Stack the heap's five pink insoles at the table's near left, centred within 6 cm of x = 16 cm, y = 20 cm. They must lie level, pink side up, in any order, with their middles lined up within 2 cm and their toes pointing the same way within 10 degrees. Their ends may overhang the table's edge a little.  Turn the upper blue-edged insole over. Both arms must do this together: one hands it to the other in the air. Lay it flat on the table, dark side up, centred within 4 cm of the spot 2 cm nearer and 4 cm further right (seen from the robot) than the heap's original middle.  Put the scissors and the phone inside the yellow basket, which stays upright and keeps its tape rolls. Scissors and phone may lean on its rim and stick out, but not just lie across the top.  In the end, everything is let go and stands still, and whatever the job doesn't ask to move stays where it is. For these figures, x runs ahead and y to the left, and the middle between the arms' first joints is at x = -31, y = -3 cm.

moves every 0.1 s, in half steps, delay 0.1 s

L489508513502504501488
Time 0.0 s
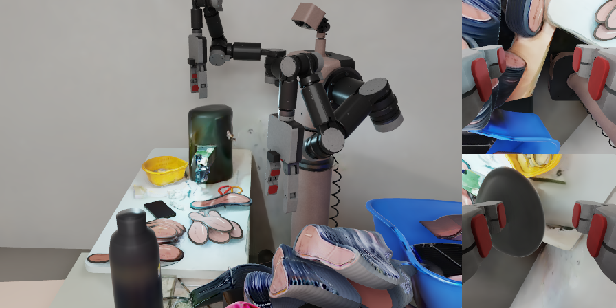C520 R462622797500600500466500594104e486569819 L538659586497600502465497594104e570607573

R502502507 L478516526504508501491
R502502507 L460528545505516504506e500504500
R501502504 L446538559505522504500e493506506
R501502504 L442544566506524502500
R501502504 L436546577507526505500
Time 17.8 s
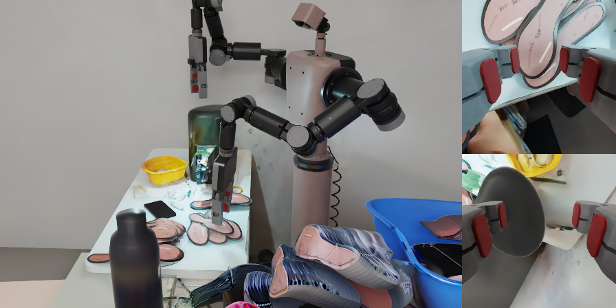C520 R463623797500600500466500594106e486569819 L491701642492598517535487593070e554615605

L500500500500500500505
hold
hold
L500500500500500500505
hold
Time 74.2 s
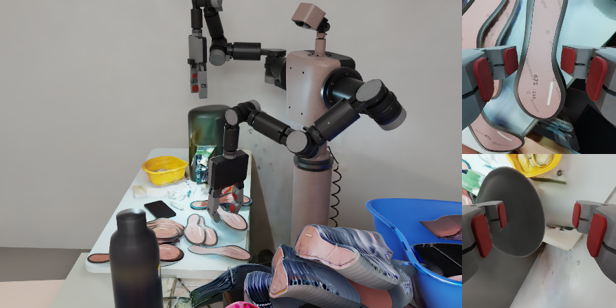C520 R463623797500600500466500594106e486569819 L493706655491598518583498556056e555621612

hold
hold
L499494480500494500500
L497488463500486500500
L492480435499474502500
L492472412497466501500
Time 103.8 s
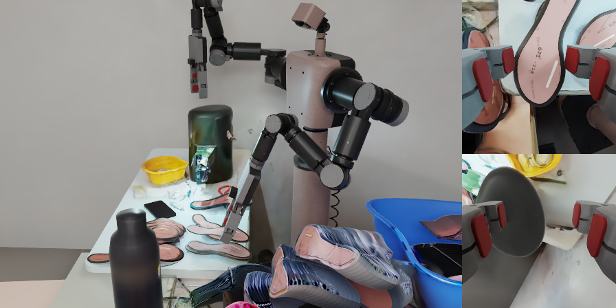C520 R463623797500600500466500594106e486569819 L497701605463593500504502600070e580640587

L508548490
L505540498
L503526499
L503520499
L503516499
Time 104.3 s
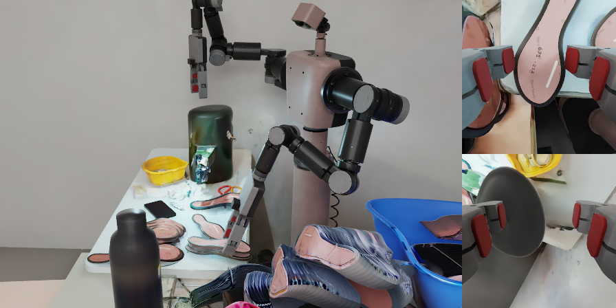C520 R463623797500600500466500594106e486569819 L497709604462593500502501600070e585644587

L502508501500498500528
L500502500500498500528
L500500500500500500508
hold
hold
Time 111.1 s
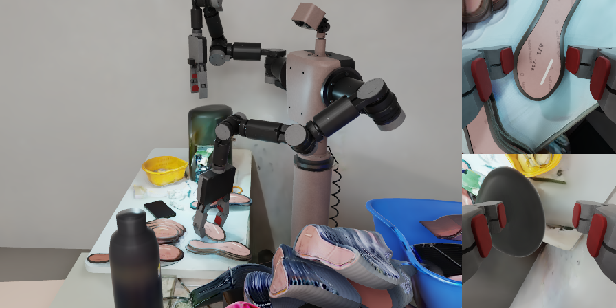C520 R463623797500600500466500594106e486569819 L481714645486597519571497570070e553615610

L498454499
L498456499499500502505
L498476499499500502505
L500494500
hold
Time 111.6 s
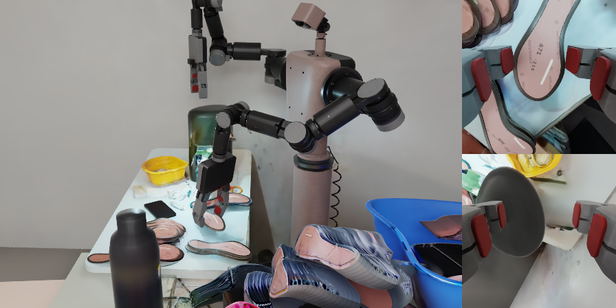C520 R463623797500600500466500594106e486569819 L480706645485597519571498570070e553613608

hold
hold
L505492487501492498500
L511486474503486499500
L518474456502476501500
L525464443502468501500
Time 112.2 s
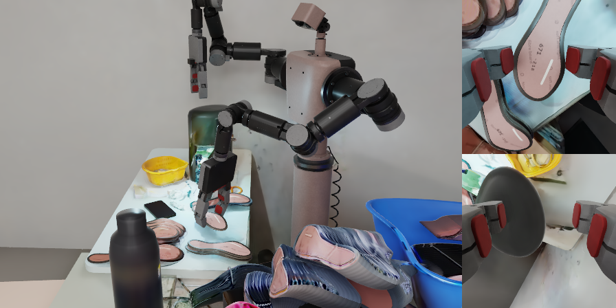C520 R463623797500600500466500594106e486569819 L482702640484597518562496578070e555616603

L530468430504462501500
L532470424504458501500
L537486416502456501500
L537496416502458501500
L538510420504458499500
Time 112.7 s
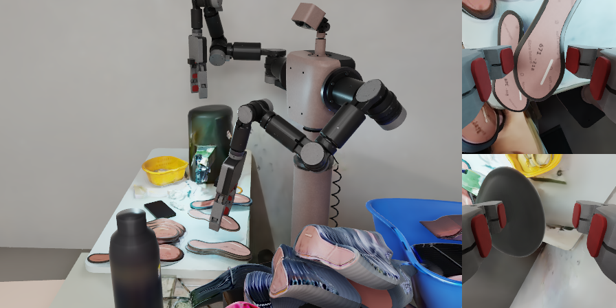C520 R463623797500600500466500594106e486569819 L492696619477597512527494596070e565626590

L536514424504458501500
L532522435502466501500
L524526451502474501500
L514538473501484498500
L506546489
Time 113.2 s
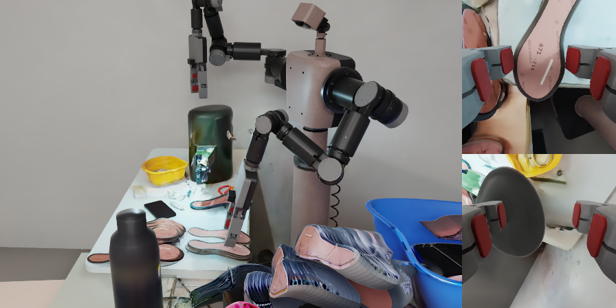C520 R463623797500600500466500594106e486569819 L498702604474596507498492600070e575634584

L503536497
L502526501
L502520501
L502514501
L502508501502500501529
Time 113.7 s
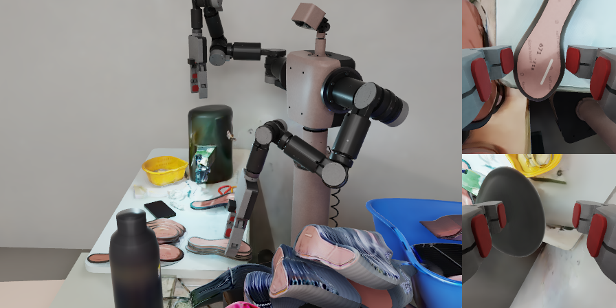C520 R463623797500600500466500594106e486569819 L499709604474596507498492600070e578637585

L501502498500500500529
L501500498500500500507
hold
hold
L500500500500500500505
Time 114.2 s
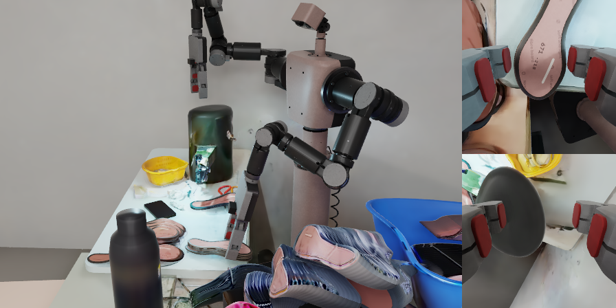C520 R463623797500600500466500594106e486569819 L499710603474596508498492600094e579637584

hold
hold
hold
hold
hold
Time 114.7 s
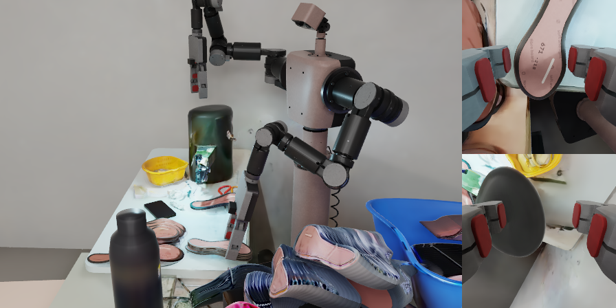C520 R463623797500600500466500594106e486569819 L499710603474596508498492600093e579637584

hold
hold
hold
hold
hold
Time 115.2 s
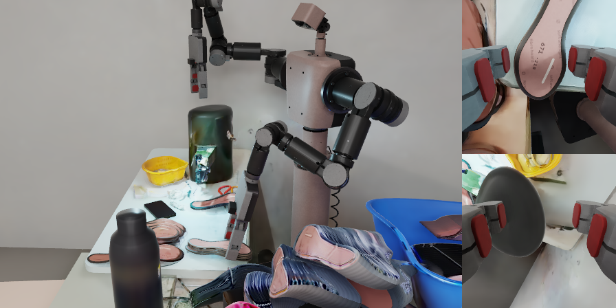C520 R463623797500600500466500594106e486569819 L499710603474596508498492600093e579637584

hold
hold
hold
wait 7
L505478498
L511456498
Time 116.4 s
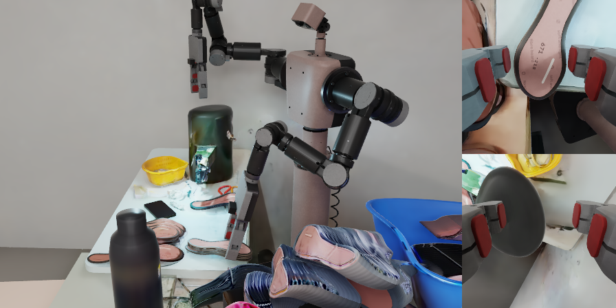C520 R463623797500600500466500594106e486569819 L500709604475596508499491600093e578636584

L513430505498508499493
L514412514498516499493
L507414526500528500500
L503424537498536499500
L500442530498528499500
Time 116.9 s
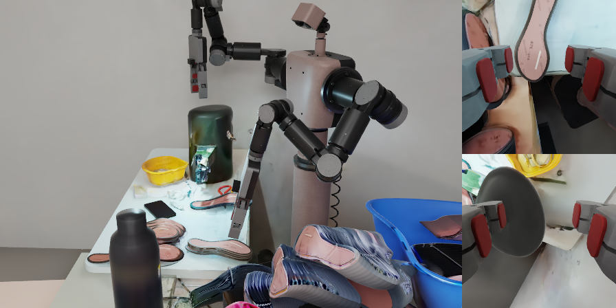C520 R463623797500600500466500594106e486569819 L503688608477597511518493598083e572628582

L498462518500518500500
L499482508500508500506
L499496502
hold
hold
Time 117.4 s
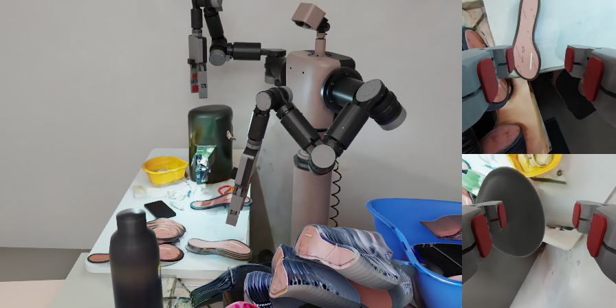C520 R463623797500600500466500594106e486569819 L503683610478597513526493596086e568622582

hold
hold
hold
hold
hold
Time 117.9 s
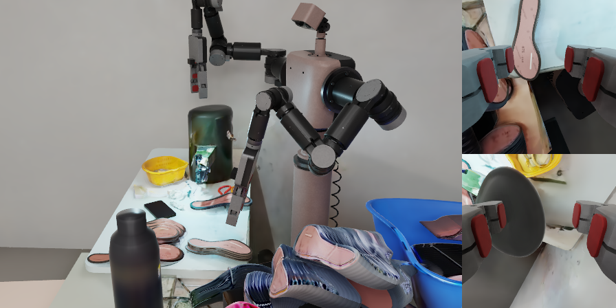C520 R463623797500600500466500594106e486569819 L503683610478597513526493596084e568622582

hold
hold
hold
hold
hold
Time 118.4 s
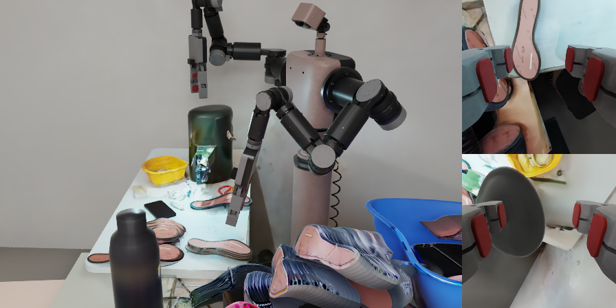C520 R463623797500600500466500594106e486569819 L503683610478597513526493596083e568622582

hold
hold
hold
hold
hold
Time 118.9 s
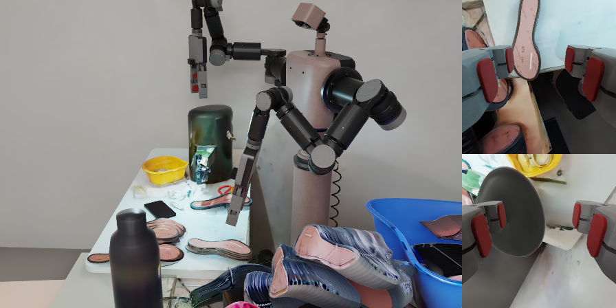C520 R463623797500600500466500594106e486569819 L503683610478597513526493596086e568622582

hold
hold
hold
hold
hold
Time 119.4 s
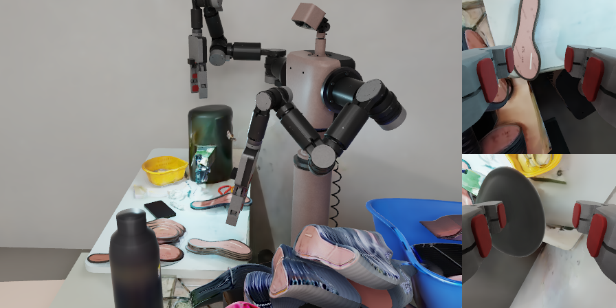C520 R463623797500600500466500594106e486569819 L503683610478597513526493596084e568622582

hold
hold
hold
hold
hold
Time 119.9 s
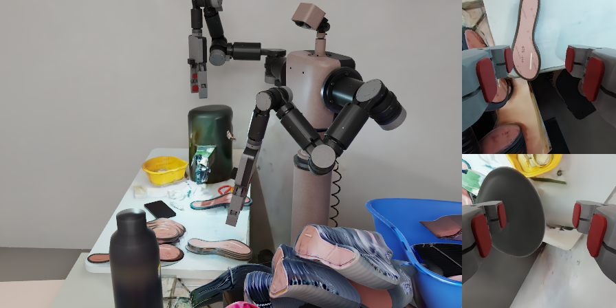C520 R463623797500600500466500594106e486569819 L503683610478597513526493596083e568622582

hold
hold
hold
hold
hold
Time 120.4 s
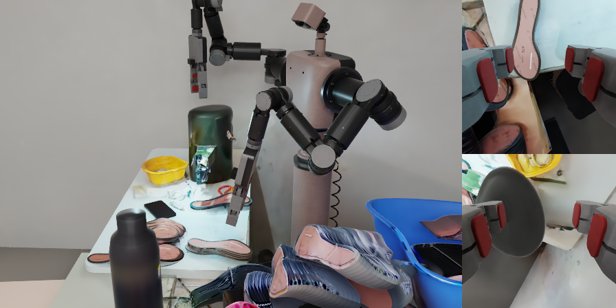C520 R463623797500600500466500594106e486569819 L503683610478597513526493596086e568622582

hold
hold
hold
hold
hold
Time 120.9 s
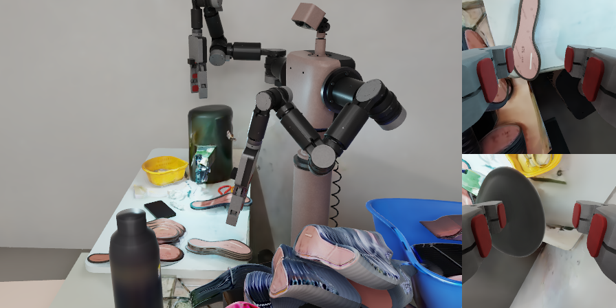C520 R463623797500600500466500594106e486569819 L503683610478597513526493596083e568622582

hold
hold
hold
hold
hold
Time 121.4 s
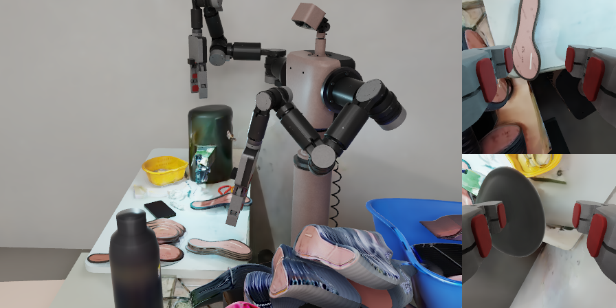C520 R463623797500600500466500594106e486569819 L503683610478597513526493596083e568622582

hold
hold
hold
hold
hold
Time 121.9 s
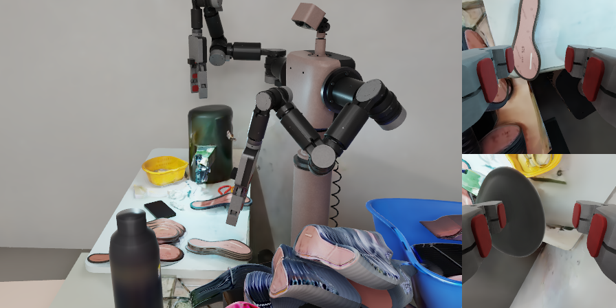C520 R463623797500600500466500594106e486569819 L503683611478597513526493596086e568622582

hold
hold
hold
hold
hold
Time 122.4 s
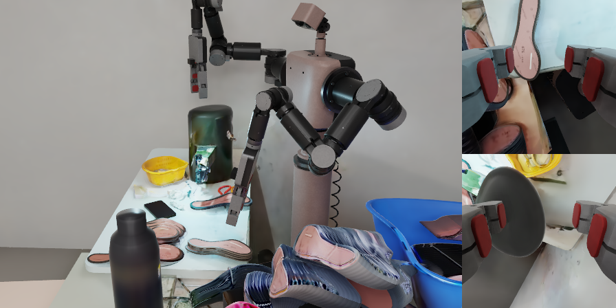C520 R463623797500600500466500594106e486569819 L503683611478597513526493596084e568622582

hold
hold
hold
hold
hold
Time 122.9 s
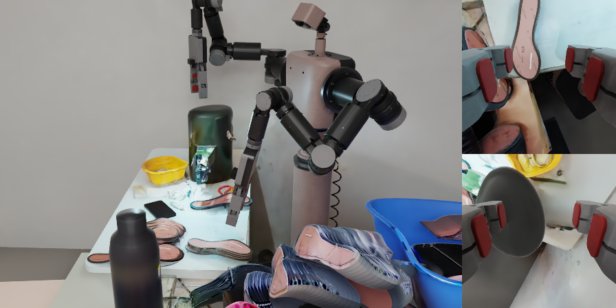C520 R463623797500600500466500594106e486569819 L503683611478597513526493596083e568622582

hold
hold
hold
hold
hold
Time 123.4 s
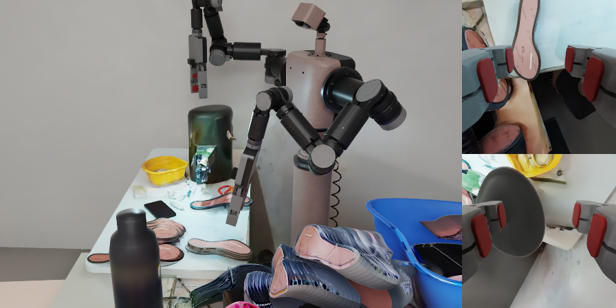C520 R463623797500600500466500594106e486569819 L503683611478597513526493596086e568622582

hold
hold
hold
hold
hold
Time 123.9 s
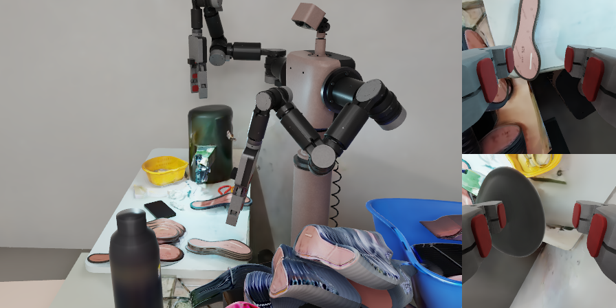C520 R463623797500600500466500594106e486569819 L503683611478597513526493596084e568622582

hold
hold
hold
hold
hold
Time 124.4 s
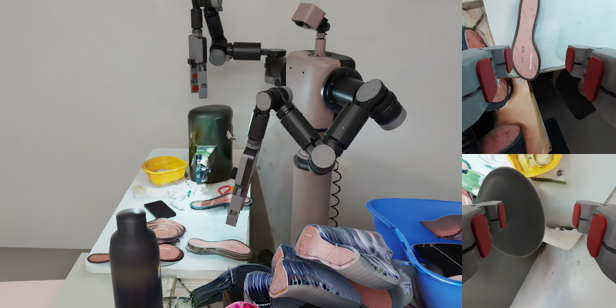C520 R463623797500600500466500594106e486569819 L503683611478597513526493596083e568622582

R499498497e500500500
R496498494497506501500e501500498
R493498489494514500500e500502500
R489494483489520500500e501498498
R485492477487526500500e499498496
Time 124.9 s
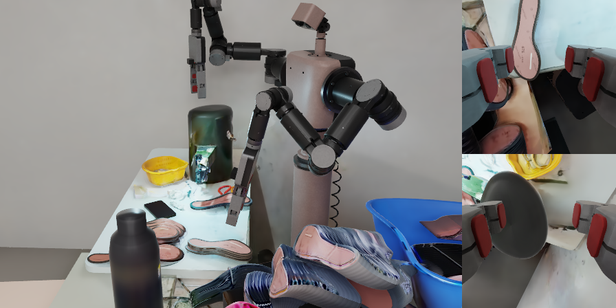C520 R461622796500600496475504597106e486569818 L503683611478597513526493596086e568622582

R481490472485530499500e500498494
R477488468483536500500e500498494
R476486466482542498500e500498494
R473486463481546495500e501496492
R471484462477550492500e502496490
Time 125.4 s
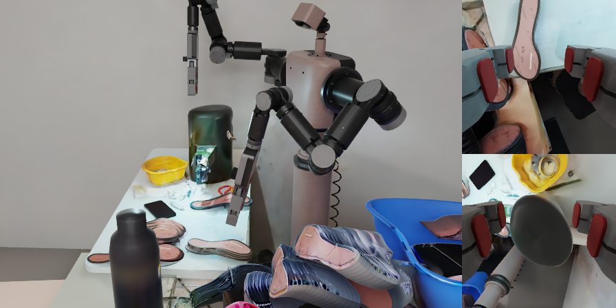C520 R455619787497598480512520597106e486569816 L503683611478597513526493596084e568622582

R471484464476552489500e502496490
R469484463478556485500e502496488
R469486463476558483500e501496485
R471490464476558478500e501498485
R471494464477558475500e503494486
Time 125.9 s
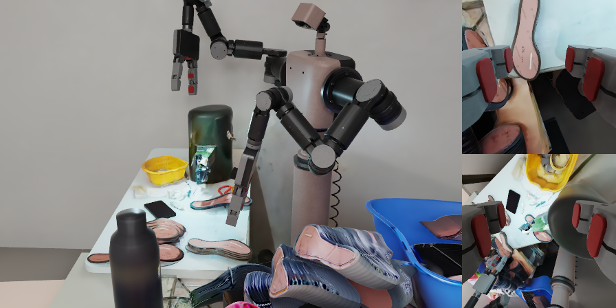C520 R446615777495592460564533569106e487568813 L503683611478597513526493596083e568622582

R474500467479560471500e502496484
R479504465481558465500e502494482
R483510464484556462500e504490482
R492518465485556460500e501498479
R495524462488556457500e502500477
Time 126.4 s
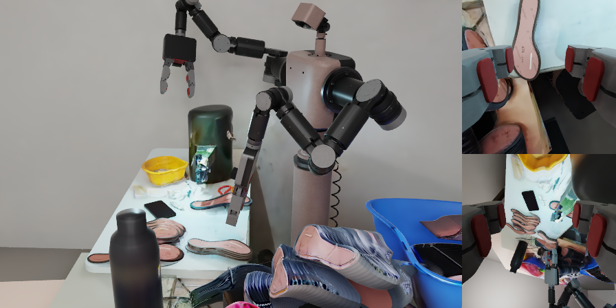C520 R440617767498585447598513516106e488566808 L503683611478597513526493596086e568622582

R502530460493550455500e505492481
R511536459495548456500e506492479
R520542458499546455500e505496470
R524540451504540455500e506492479
R532544452508536456500e506492483
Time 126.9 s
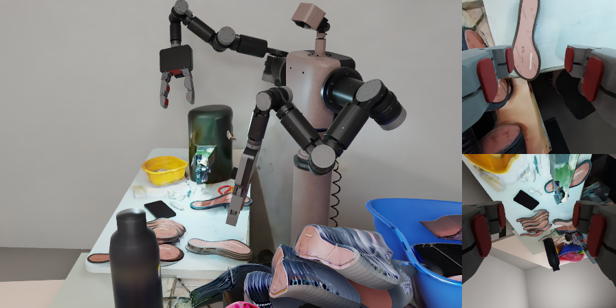C520 R442626757507582443593474473106e489565802 L503683611478597513526493596083e568622582

R537548456513534460500e508494471
R542546456516532463500e510492467
R546544457519528466500e512490468
R547544458521524471500e514490469
R547542460522522476500e515490469
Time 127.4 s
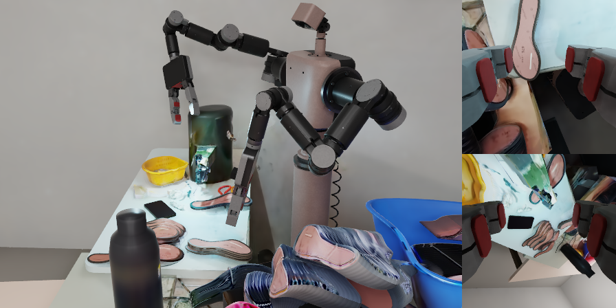C520 R454640744522585452562450439106e491562796 L503683611478597513526493596083e568622582

R546538461524520481500e514494467
R542532460522518487500e514498469
R539526457521516490500e514496473
R534520459521512495500e512500466
R528520459520512499500e514500469
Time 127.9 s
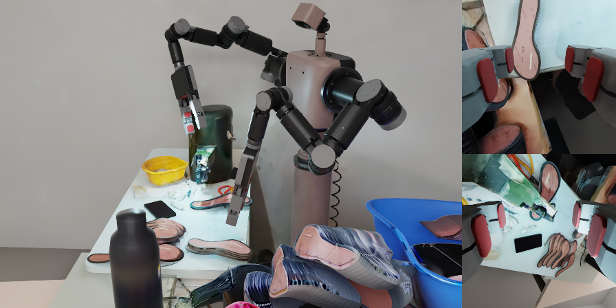C520 R465649734525591468543459419106e495559789 L503683611478597513526493596086e568622582

R525514454516510504500e513494477
R523508453515508505500e514492480
R521506454512508507500e513496475
R513502452509508512500e514490484
R513496454507506511500e513492481
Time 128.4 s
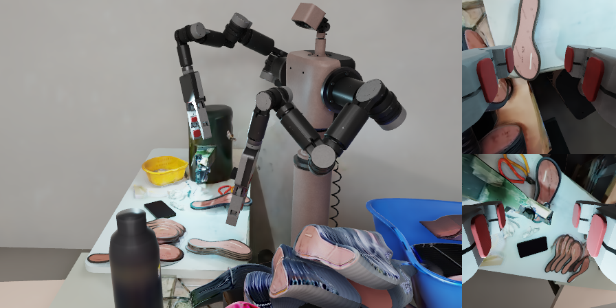C520 R470651721517596478536473411106e499558782 L503683611478597513526493596083e568622582

R511492453505504510500e512496479
R512492451502504511500e513496481
R511490453500504511500e510492489
R509488458500504511500e511496487
R508488460499504508500e510496491
